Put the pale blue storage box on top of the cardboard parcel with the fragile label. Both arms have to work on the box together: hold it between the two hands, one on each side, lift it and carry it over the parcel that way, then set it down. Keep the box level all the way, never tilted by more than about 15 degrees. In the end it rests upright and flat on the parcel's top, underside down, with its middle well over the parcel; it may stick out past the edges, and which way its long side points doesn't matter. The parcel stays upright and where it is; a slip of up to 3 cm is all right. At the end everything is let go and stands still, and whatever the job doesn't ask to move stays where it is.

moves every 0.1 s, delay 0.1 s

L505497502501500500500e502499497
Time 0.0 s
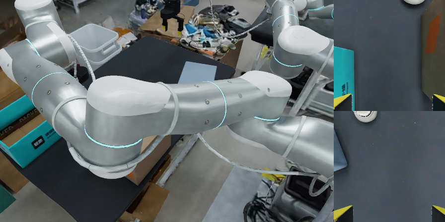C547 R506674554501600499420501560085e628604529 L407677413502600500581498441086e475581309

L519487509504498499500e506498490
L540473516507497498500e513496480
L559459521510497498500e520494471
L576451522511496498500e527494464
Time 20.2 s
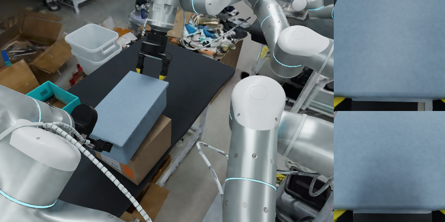C547 R480657430479587456410500543086e604602529 L443657353522587544590499457086e522635258

R499500499 L501500503
R499500499 L501499502
R499500498 L501501502
R499501499 L501502502
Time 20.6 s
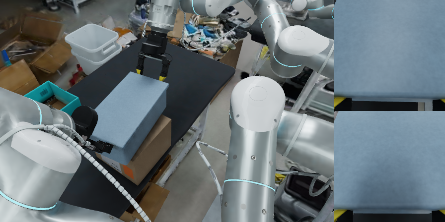C547 R480658430479587455410500543086e604602529 L443658353522587544590499457086e521637259

R499501499 L501502502
R500502499 L501503501
R500502499 L502503501e498509502
R500502500 L502503500e498510502
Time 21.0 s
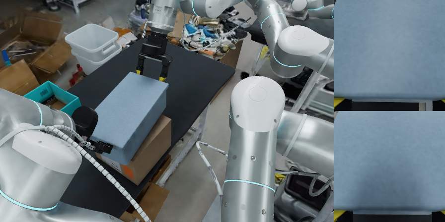C547 R480659430479587455410500543086e604603529 L443658354522587544590500457086e521638259

R500502501 L501502501
R500502501
R500502501
hold
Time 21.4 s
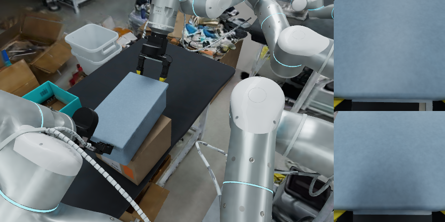C547 R480659430479587455409500542086e605603529 L443659354521587544590500457086e521641259

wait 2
R502501504 L499502497
R504502508 L497503493
R505500513 L495500488
R506497515 L493497485
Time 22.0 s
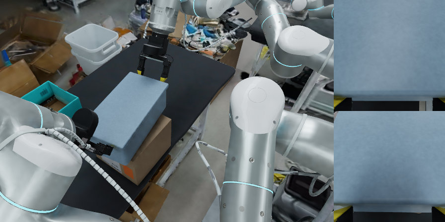C547 R481660431479587455409500542086e607603530 L443659353522587544590500456086e521640259

R505495516 L492495484
R505494515 L491494484
R503494512 L493495487
R502490510 L494492489e497499501
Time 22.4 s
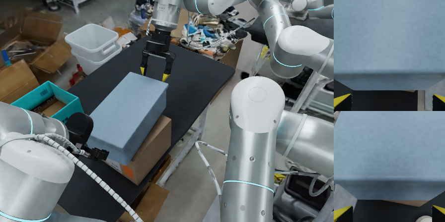C547 R484659436479587455409500542086e611604530 L441658348522587544590500456086e521639259

R501487509 L495488490e495497501
R500483509 L494484492
R500482510 L495484492
R501483510 L495484492
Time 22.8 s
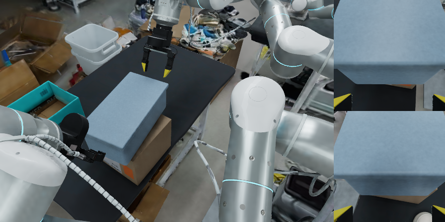C547 R485655438480587455409500542086e613604530 L440655345522587544590499456086e519638259

R500483509 L495484492
R501483509 L495484493
R501483509 L495484493
R499489507 L496490495
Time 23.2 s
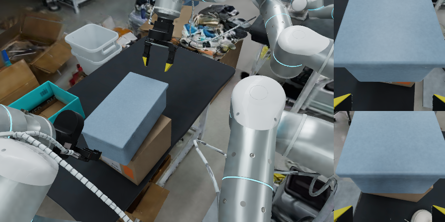C547 R486650441479587455409500542086e615603530 L438649342522587544590499456086e518634259

R498494504 L498495497
R499498502 L499498498
R499499502 L500499499
R499499502
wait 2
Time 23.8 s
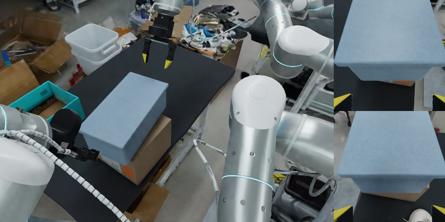C547 R486647442478587455409500542086e615603530 L438648341522587544590500456086e517633259

hold
hold
hold
hold
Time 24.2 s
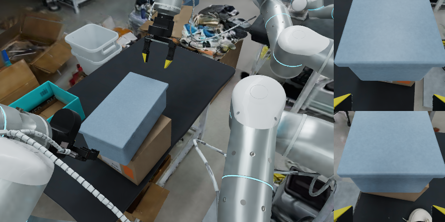C547 R486647442478587455409500542086e615603530 L438647341522587544590500456086e517633259

hold
hold
hold
hold
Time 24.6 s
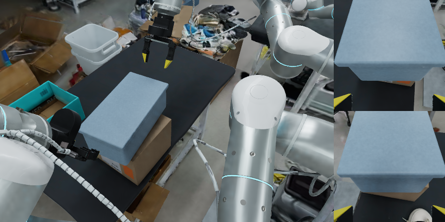C547 R486647442478587455409500542086e615603530 L438647341522587544590500456086e517633259

hold
hold
hold
hold
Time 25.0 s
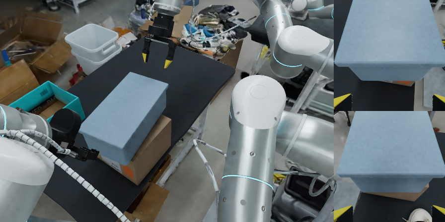C547 R486647442478587455409500542086e615603530 L438647341522587544590500456086e517633259

done
